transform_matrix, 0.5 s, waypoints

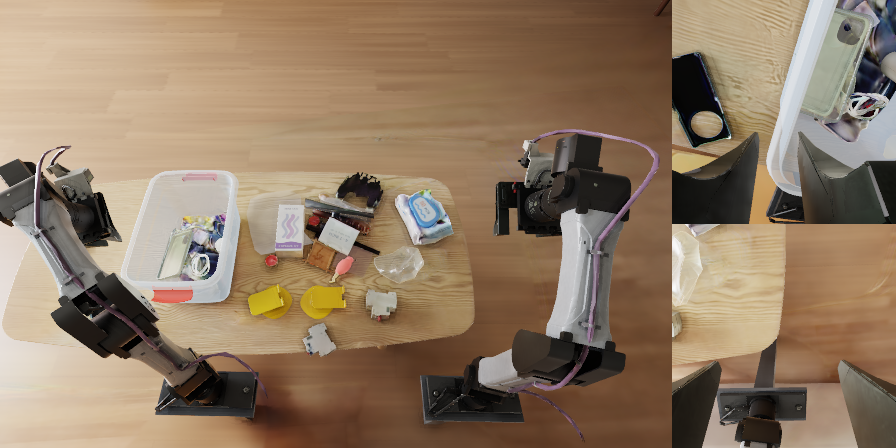R 278 -360 302, 45 -1 -89, -1 -100 0, 87. L 279 526 235, 44 3 -90, 32 -94 12, 28. Camera -129 11 961, 53 1 -85, 2 -100 0
right matrix: 0.892 -0.007 0.453 0.278 -0.005 -1.000 -0.005 -0.360 0.453 0.003 -0.892 0.302; gripper: 0.087
left matrix: 0.839 0.318 0.441 0.279 0.339 -0.940 0.033 0.526 0.425 0.122 -0.897 0.235; gripper: 0.028

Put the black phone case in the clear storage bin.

right matrix: 0.891 -0.006 0.453 0.278 -0.004 -1.000 -0.005 -0.360 0.453 0.002 -0.891 0.302
left matrix: 0.835 0.324 0.445 0.253 0.327 -0.942 0.071 0.582 0.443 0.086 -0.893 0.203
